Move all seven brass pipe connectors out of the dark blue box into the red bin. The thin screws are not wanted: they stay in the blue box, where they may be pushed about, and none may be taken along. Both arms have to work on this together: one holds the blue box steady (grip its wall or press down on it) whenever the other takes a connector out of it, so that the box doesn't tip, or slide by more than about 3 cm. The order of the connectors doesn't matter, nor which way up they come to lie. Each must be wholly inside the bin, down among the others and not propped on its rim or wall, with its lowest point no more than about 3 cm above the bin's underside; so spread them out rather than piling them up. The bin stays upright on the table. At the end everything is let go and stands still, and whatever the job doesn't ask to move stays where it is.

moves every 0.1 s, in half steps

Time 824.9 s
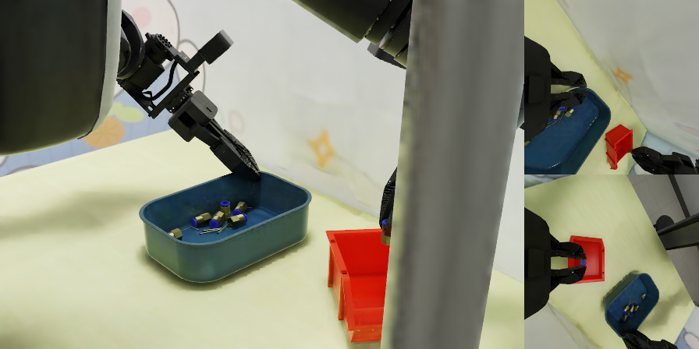C524 R540599430458591495490501599015e542524356 L501611494571570488492492401006e384558463

R496496507
R497496505
R500496504
R500496504
R498496504
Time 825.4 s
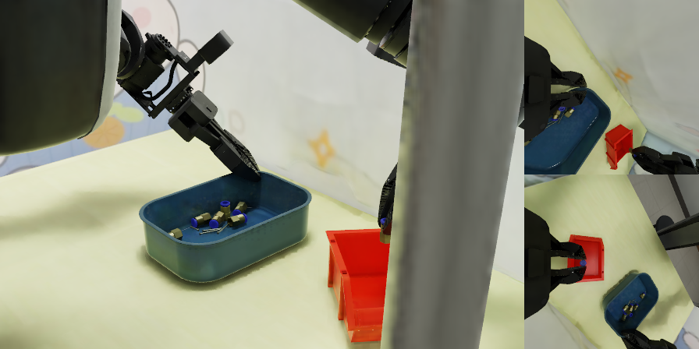C524 R540599431458591495489501599015e542524357 L501611494571570488492492401006e384558463

hold
hold
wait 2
R489524499
R477548497
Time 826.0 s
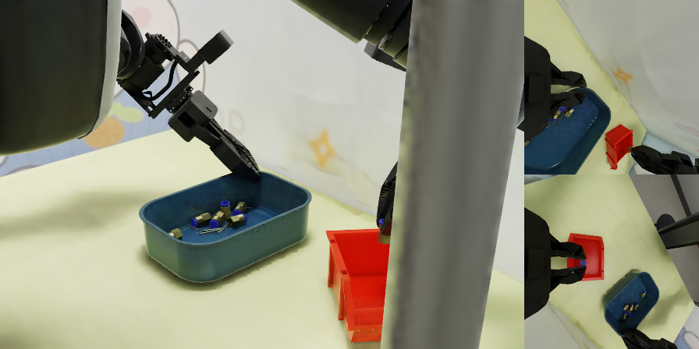C524 R539601431458591496490500599015e541525357 L501611494571570488492492401006e384558463

R461572492
R455582491
R462568490
R471552490e493510501
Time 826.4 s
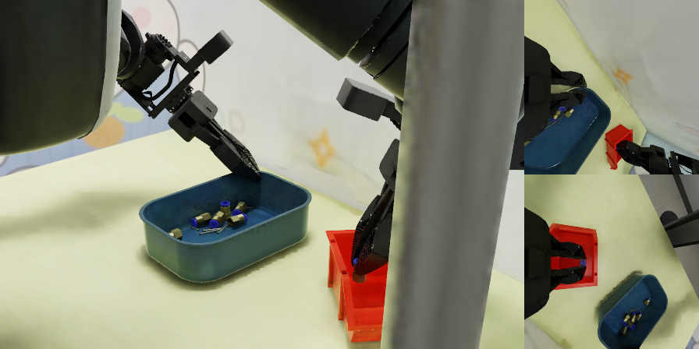C524 R532615430458591496490500599015e538529358 L501611494571570488492492401006e384558463

R487530496500500500514e500502500
R494514495500500500507
R500504500500500500505
R499502497
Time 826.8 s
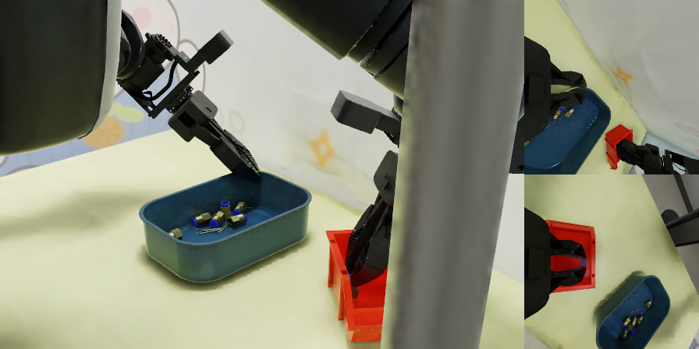C524 R531617430458591496490500599021e538529358 L501611494571570488492492401006e384558463

R499502497
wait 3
R512476499
R524452501
R537416516503508499500
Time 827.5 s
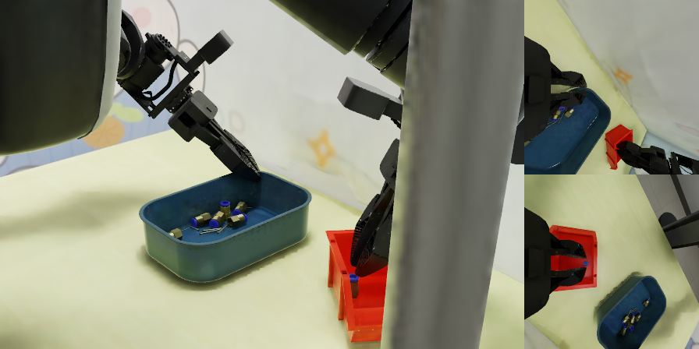C524 R532613430457590495489501599021e539528357 L501611494571570488492492401006e384558463

R537392525503514499500
R491422554503534499500
R444466577504552502500
R407494579504556504515
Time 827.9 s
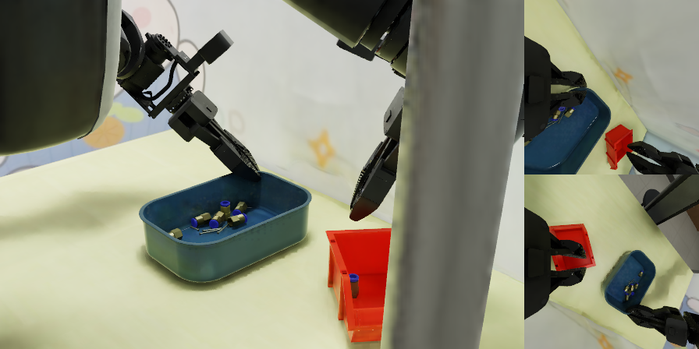C524 R530599442458590509521500598023e540526354 L501611494571570488492492401006e384558463

R406502578503558504515
R397508583502556505511
R392510587504556506500
R394516584504550504500
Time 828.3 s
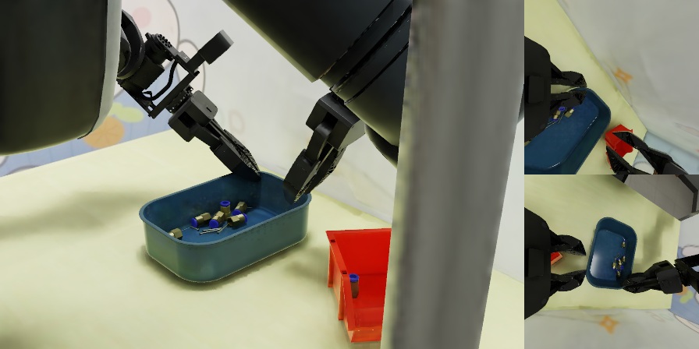C524 R512601460465589528562499579035e532536359 L501611494571570488492492401006e384558463

R397520583503546504500
R419518560502532505500
R438512541502518505500
R478508518500510500500
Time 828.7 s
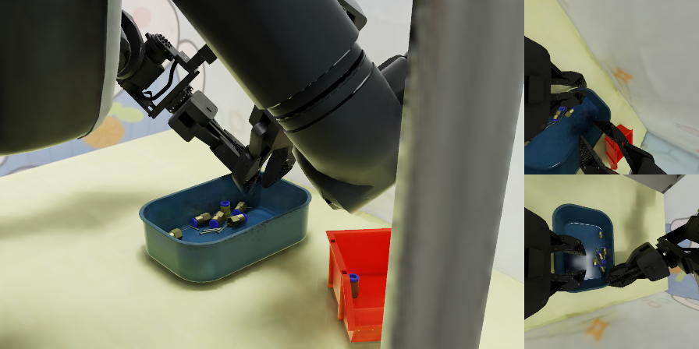C524 R498604471470588536577500564035e522546369 L501611494571570488492492401006e384558463

R490502506
hold
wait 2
R494520508
R488538516
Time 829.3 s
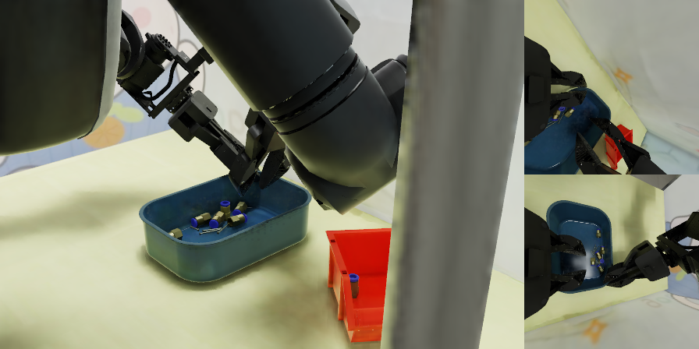C524 R497607473471588537577499564035e520547370 L501611494571570488492492401006e384558463

R478554518
R479560521
R481552515
R486540511
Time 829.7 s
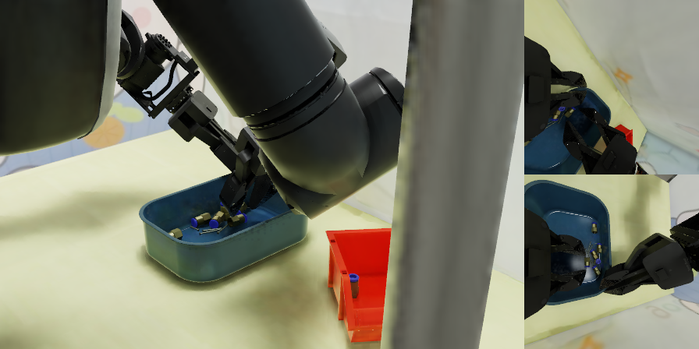C524 R494616476471588536577499564035e516549373 L501611494571570488492492401006e384558463

R488528510
R489524508
R493514505499500502464
R497508501499500502464
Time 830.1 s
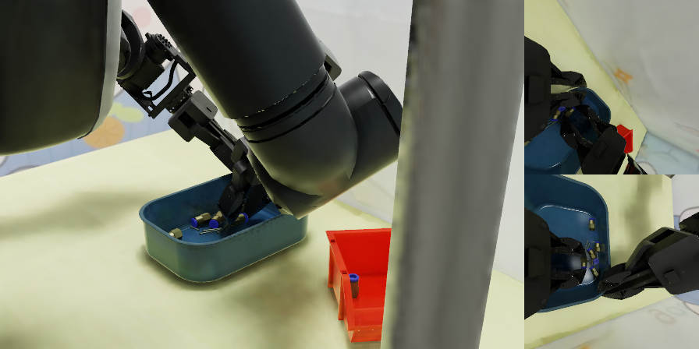C524 R492621478470588536577500564028e513550375 L501611494571570488492492401006e384558463

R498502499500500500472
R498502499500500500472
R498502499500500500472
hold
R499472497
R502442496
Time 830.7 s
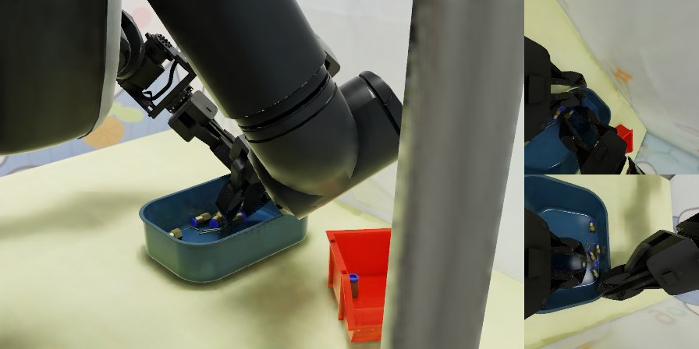C524 R491618477470589535577501563028e515549374 L501611494571570488492492401006e384558463

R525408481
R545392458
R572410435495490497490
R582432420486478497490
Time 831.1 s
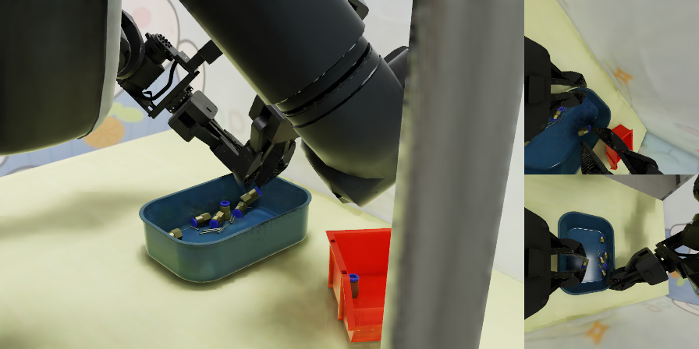C524 R500601466467590530573504568017e526542368 L501611494571570488492492401006e384558463

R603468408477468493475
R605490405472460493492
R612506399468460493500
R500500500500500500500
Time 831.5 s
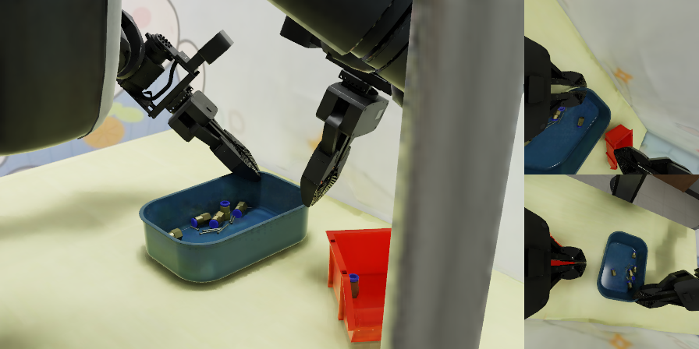C524 R518599449466594507557515581000e539529363 L501611494571570488492492401006e384558463

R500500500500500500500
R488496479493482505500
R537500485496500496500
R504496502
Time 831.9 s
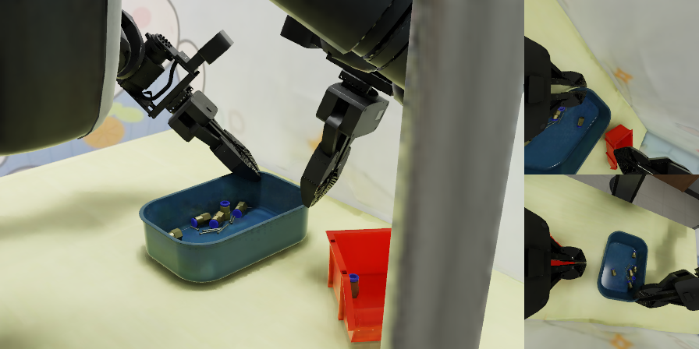C524 R517599448465594504554516583000e539529363 L501611494571570488492492401006e384558463

hold
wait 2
R486506520505494498500
R472512540511488496500
R453520559516482495537
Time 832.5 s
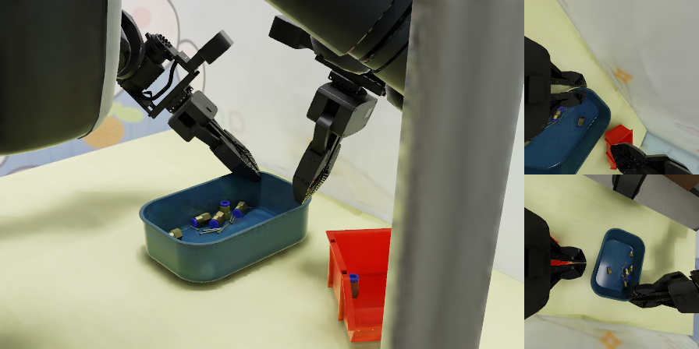C524 R515600452466594507550512585000e538530365 L501611494571570488492492401006e384558463

R445526571520480492537
R451522558516484495530
R463516540510490498513
R486510520504496497500
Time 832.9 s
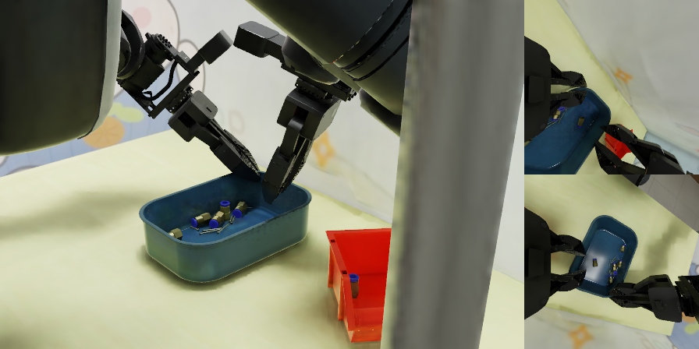C524 R505604464469594514541500591036e534534372 L501611494571570488492492401006e384558463

R493504505
hold
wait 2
R493528505
R481558511
